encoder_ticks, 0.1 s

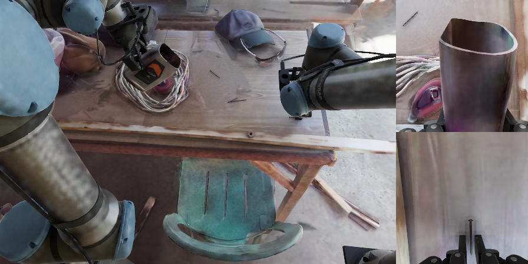R joints -56 -108 -120 -43 89 -56, 482 -230 20, 1 0 -100, 100 -1 1, 13. L joints -81 -97 -108 -66 75 98, 521 262 174, 0 -28 -96, -100 -1 0, 57. Camera -111 -5 764, 56 11 -82, 11 -99 -6
1407,821,679,1557,3064,1407,13,1123,948,816,1293,2907,3163,57

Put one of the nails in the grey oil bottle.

1407,820,677,1561,3064,1408,13,1123,948,816,1293,2907,3163,16
